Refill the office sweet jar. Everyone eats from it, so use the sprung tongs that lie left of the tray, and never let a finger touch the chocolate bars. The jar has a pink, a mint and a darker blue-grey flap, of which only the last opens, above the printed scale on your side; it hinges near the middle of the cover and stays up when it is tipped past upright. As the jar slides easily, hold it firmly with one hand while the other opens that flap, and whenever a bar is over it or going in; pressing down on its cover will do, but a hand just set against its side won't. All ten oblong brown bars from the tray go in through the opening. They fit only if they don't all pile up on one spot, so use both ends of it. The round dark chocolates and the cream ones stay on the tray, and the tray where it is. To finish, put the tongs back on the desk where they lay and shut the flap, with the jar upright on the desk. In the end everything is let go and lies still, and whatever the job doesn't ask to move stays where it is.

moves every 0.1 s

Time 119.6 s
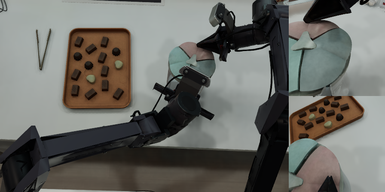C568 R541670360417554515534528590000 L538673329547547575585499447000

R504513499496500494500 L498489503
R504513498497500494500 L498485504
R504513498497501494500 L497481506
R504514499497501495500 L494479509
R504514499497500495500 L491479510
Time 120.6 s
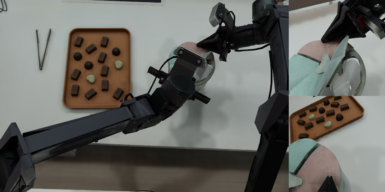C568 R541670360417554515534528590000 L534664336547547575585499448000

R504514499497500494500 L495494506
R504513498496501495500 L495494504
R504513499497501495500 L495494504
R504513499497500495500 L495494504
R504513499496500495500 L496495503
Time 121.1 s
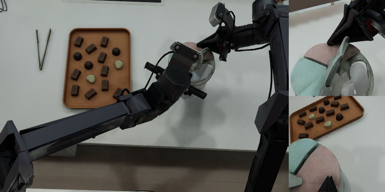C568 R541670360417554515534528590000 L532663339547547575585499448000

R504513499496501495500 L498496500
R504513498497501495500 L499496498
R504513499497501495500 L499496498
R504513499497500494500 L499496499
R504513498497500494500 L500496499
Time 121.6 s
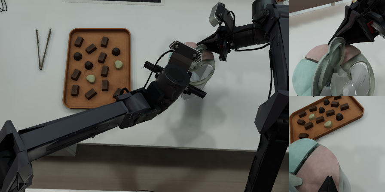C568 R541670360417554515534528590000 L532662340547547575585499448000

R504513498497500495500 L500498499
R504513499497500495500
R504513499497500495500
R504513499497501495500
R504513499497501495500
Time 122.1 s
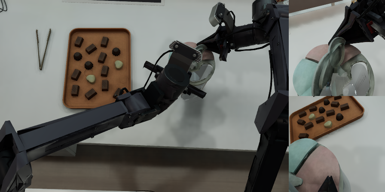C568 R541670360417554515534528590000 L532662339547547575585499448000

R504513499497501495500
R504513498497500495500
R504513498496500495500
R504513499496501495500 L497499487500499500500
R504513499497501495500 L493499475499497500500
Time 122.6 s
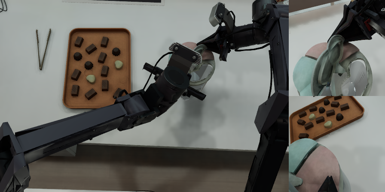C568 R541670360417554515534528590000 L531662336547547575585499447000

R504513499497501495500 L487501470499494500514
R504513498497500494500 L480504473499492500506
R504513498496500494500 L471508485498492500500
R504513499496501494500 L466509495498492500500
R504513499497501495500 L464509505499492500505
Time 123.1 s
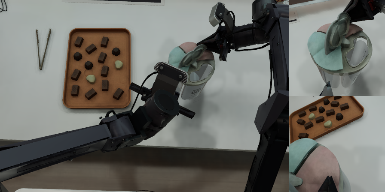C568 R541670360417554515534528590000 L522663326542549577588498453002

R504513499497501495500 L464510511500492500506
R504513498497500495500 L464510513500493500506
R504513498496500495500 L465509512500494500500
R504513499496500495500 L466509512500494499500
R504513499497501495500 L468510511499495499500
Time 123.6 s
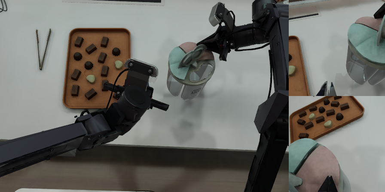C568 R541670360417554514534528590000 L503667332532550580593498464009

R504513498497501495500 L468510510499495500505
R504513498497501495500 L467510510499495500505
R504513498497500495500 L467510510499495500506
R504513499496500495500 L467511510499496500500
R504513499496500495500 L467511510500496501500
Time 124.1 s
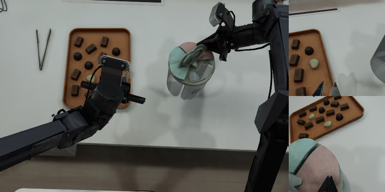C568 R541670360417554515534528590000 L487671337526551582596497471016

R504513498497501495500 L467511510500496501500
R504513498497501495500 L468510510499495500505
R504513499497501494500 L468510511499495500505
R504513498496500494500 L467511510499496501506
R504513498496500494500 L467511510499496501500
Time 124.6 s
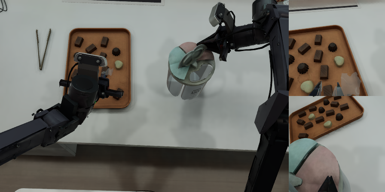C568 R541670360417554515534527590000 L471675341519552583598498479023

R504513498496501495500 L467511510499496500505
R504513498497501495500 L467511510499496500500
R504513499497500495500 L467511509500496501500
R504513498496500495500 L467510509500496501500
R504513498496500495500 L467510510499496501505
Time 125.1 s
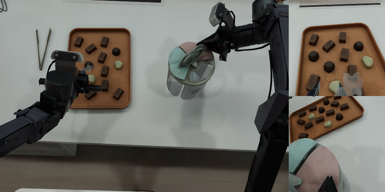C568 R541670360417554515534528590000 L456679346513553584599498486027

R504513498497501495500 L467510510499496500505
R504513498497501495500 L467511509499496500506
R504513499496501495500 L467512509499496501500
R504513498496500495500 L467512510499496501500
R504513498496500495500 L467513509499496501500
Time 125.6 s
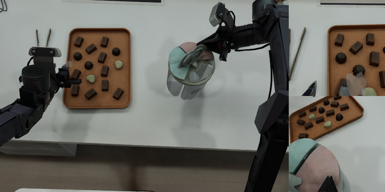C568 R541670360417554515534528590000 L438683351505554584600498495035

R504513498497500495500 L467513509499496501505
R504513498497501495500 L467512509498496501505
R504513498497501495500 L480509505
R504513498496501494500 L483508505499498500500
R504513498496500494500 L481508506499498500500
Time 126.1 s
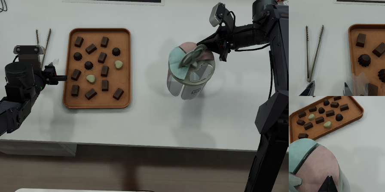C568 R541670360417554515534527590000 L426686355501556583600498500040

R504513498496500494500 L478508506499497500500
R504513498496501495500 L488506504
R504513498496501495500 L491505504500499500506
R504513498496501495500 L489506504500499501506
R504513498496500495500 L488505504
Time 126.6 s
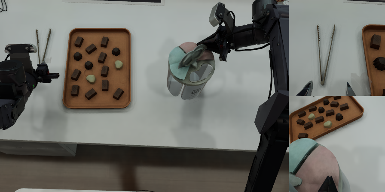C568 R541670360417554515534527590000 L420688356498556583600499503045

R504513498497500495500 L490505503499499500500
R504513498497501495500 L492505503
R504513498497501495500 L492506502499499500500
R504513498496501495500 L492506502
R504513498496500495500 L492505502500499500500
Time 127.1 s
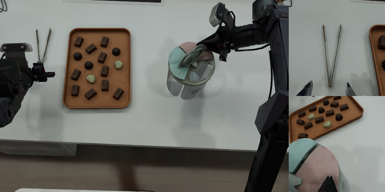C568 R541670360417554515534527590000 L416689358497556583600499504045

R504513498496500495500 L495504502
R504513498496500495500 L498503501
R504513498496501495500 L499504500
R504513498496501495500 L499504500
R504513498496501495500 L499504500
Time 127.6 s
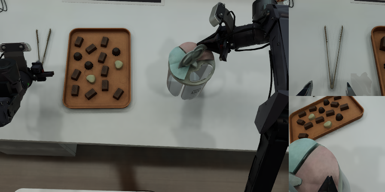C568 R541670360417554515534527590000 L415689358497556583600499505045

R504513498497500494500 L499504500
R504513498497500494500 L499503500
R504513498496501495500 L499502499
R504513498496501495500
R504513498496501495500
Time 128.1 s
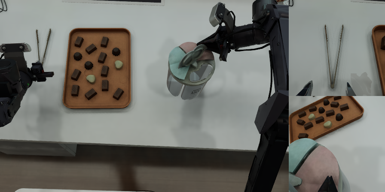C568 R541670360417554515534527590000 L415690358496556583600499505045

R504513498496501494500
R504513498496500494500
R504513498496500494500
R504513498496501495500
R504513498497501495500
R504513498497501495500
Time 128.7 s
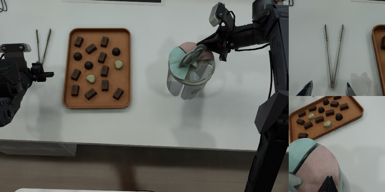C568 R541670360417554515534527590000 L415690358496556583600499505045

R504513498496500495500
R504513498496500495500
R504513498496501495500
R504513498496501495500
R504513498496501495500
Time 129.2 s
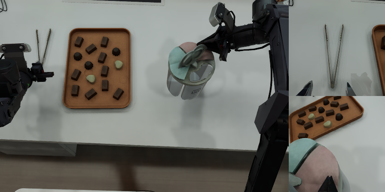C568 R541670360417554515534527590000 L415690358496556583600499505045

R504513498496500495500 L499505511
R504513498497500495500 L499511523
R504513498497501495500 L498514530
R504513498497501495500 L498513531
R504513498496501495500 L498512532
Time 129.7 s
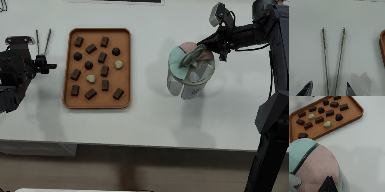C568 R541670360417554515534527590000 L414697369496557582600499505045

R504513498496500495500 L498512532
R504513498496500495500 L499514530
R504513498496500495500 L498517527
R504513498496501495500 L499516520
R504513498496501495500 L499514513
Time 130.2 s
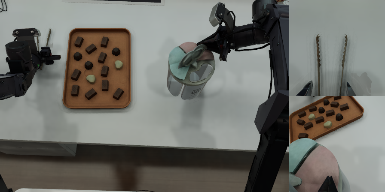C568 R542670360417554515534527590000 L413705381496557582600499505045

R504513498496501495500 L500506507501500500476
R504513498496500494500 L500501503501500500476
R504513498497500494500 L500497502501500500487
R504513498496501495500 L500497502
R504513498497501495500 L500484501500500500500
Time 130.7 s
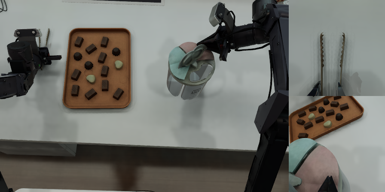C568 R542670360417554515534527590000 L413706382496557582600499505025

R504513498497501495500 L500471501499501500500
R504513498496500495500 L504464492497501500507
R504513498496500495500 L509467483495501500500
R504513498496501495500 L514483474493502500500
R504513498496501495500 L517495469492502501500
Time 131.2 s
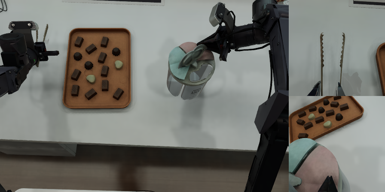C568 R542670360417554515534527590000 L417694376499562579600499502025

R504513498496501495500 L516500467491501501500
R504513498496500495500 L515497468492500500500
R504513498496500495500 L515496468493500500500
R504513498496501495500 L515497468492500500500
R504513498497501495500 L516498468492500500500
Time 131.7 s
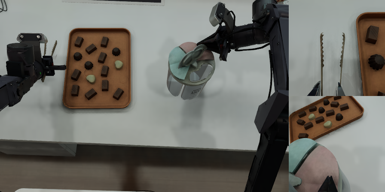C568 R542670360417554515534527590000 L425692360501571570600500499025

R504513498497501495500 L515498467492500500500
R504513498496500494500 L515498467492500500500
R504513498496500494500 L515498467492500500500
R504513498496500495500 L516499467492500500500
R504513498497501495500 L515499467491500501500
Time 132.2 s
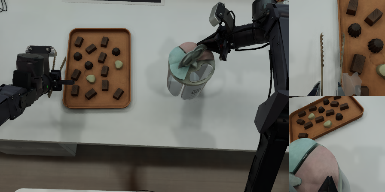C568 R542670360417554515534527590000 L434691345504579562600499496025

R504513498497501495500 L515499467491500501500
R504513498496501495500 L514499466491500501500
R504513498496500495500 L513500468492500500500
R504513498496500495500 L510500473493500501500
R504513498496501495500 L507500478494499501500
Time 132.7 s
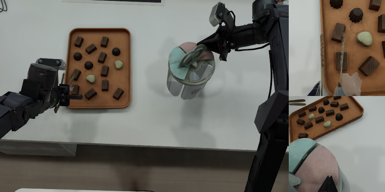C568 R542670360417554515534527590000 L442690332506585552600498493025

R504513498496501495500 L503500486497499501500
R504513498496501495500 L502499489497499501500
R504513498496500495500 L502500489497499501500
R504513498497500495500 L503500489497499501500
R504513497496501495500 L502498491
